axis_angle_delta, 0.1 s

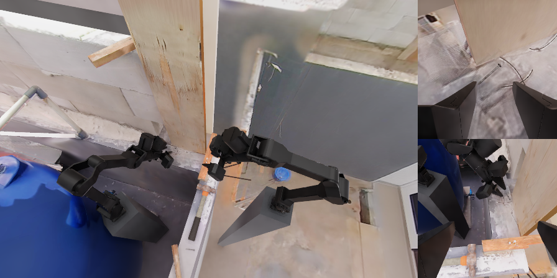R 143 -56 287, 31 69 -65, 92 -40 1, 86. L 296 153 29, 48 -52 -70, -74 -68 0, 36. Camera -176 -35 975, 49 -3 -87, -5 -100 1

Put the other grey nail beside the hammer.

right position: 0.0 0.0 0.0; rotation: 0.64 0.60 -0.48 0.1
left position: 0.1 0.1 -0.1; rotation: 0.95 -0.11 0.28 0.1; gripper: 3.6
